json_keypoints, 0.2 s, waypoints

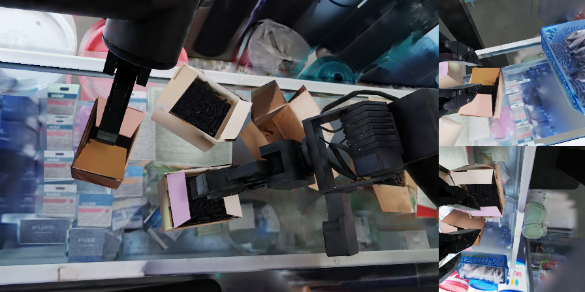R 280 11 141, -4 64 -77, -5 77 64, 37. L 376 147 139, -45 15 -88, 84 -27 -47, 36. Camera 163 204 753, 27 -33 -90, -10 -94 31
{"right": {"points": [285.0, -65.6, 232.9, 281.1, -10.5, 122.7, 278.4, 32.8, 159.0]}, "left": {"points": [429.3, 128.0, 244.9, 399.3, 139.0, 125.9, 352.2, 154.1, 152.4]}}

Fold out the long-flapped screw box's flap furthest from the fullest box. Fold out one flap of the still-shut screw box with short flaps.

{"right": {"points": [285.9, -63.7, 224.7, 281.1, -8.3, 114.9, 277.7, 34.0, 150.3]}, "left": {"points": [429.4, 127.2, 237.6, 399.8, 137.8, 118.5, 353.4, 153.6, 144.3]}}
